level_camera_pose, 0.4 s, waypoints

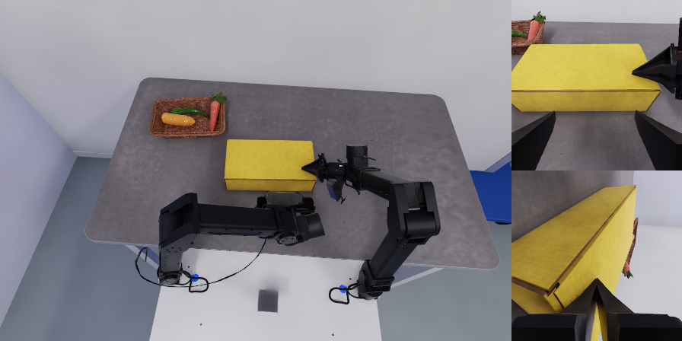R 186 866 518, -85 41 32, -39 -91 13, 0. L 97 814 389, 0 50 87, 100 1 0, 86. Camera 957, 1 86 50, 100 -2 0
R546717379415541532461409513000 L524703347500550587600501500086

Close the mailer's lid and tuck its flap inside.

R551713379417545533459411518000 L524704347500551586600502499087
